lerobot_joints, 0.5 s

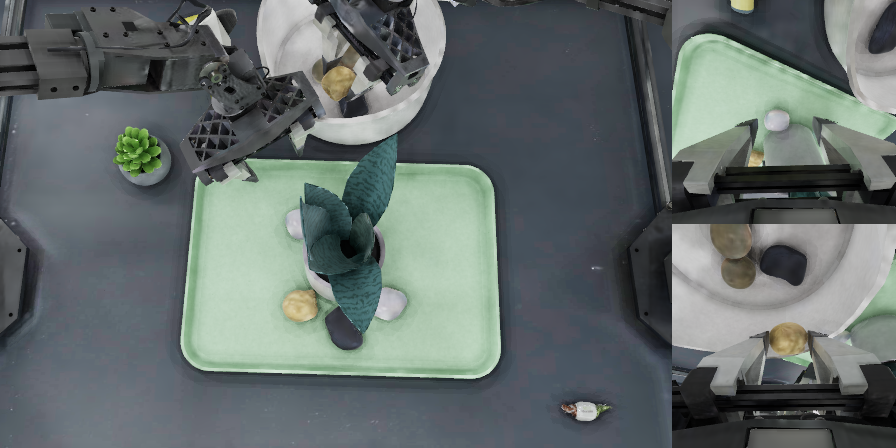R joints -37 27 -9 24 64 99, 229 -15 97, -23 32 -92, -80 -60 -1, 38. L joints 23 11 16 -11 53 -89, 126 62 89, -9 -24 -97, 48 -86 16, 55. Camera -152 1 791, 28 -1 -96, -1 -100 1
{"right_j1.pos": -37.5, "right_j2.pos": 27.3, "right_j3.pos": -8.9, "right_j4.pos": 23.6, "right_j5.pos": 64.2, "right_j6.pos": 99.1, "right_grip.pos": 61, "left_j1.pos": 23.1, "left_j2.pos": 11.3, "left_j3.pos": 15.9, "left_j4.pos": -11.0, "left_j5.pos": 53.0, "left_j6.pos": -88.8, "left_grip.pos": 88}

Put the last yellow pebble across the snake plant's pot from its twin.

{"right_j1.pos": -36.2, "right_j2.pos": 7.3, "right_j3.pos": 15.9, "right_j4.pos": 25.5, "right_j5.pos": 52.0, "right_j6.pos": 105.8, "right_grip.pos": 32, "left_j1.pos": 30.9, "left_j2.pos": 15.3, "left_j3.pos": 2.8, "left_j4.pos": -12.9, "left_j5.pos": 61.9, "left_j6.pos": -79.6, "left_grip.pos": 88}
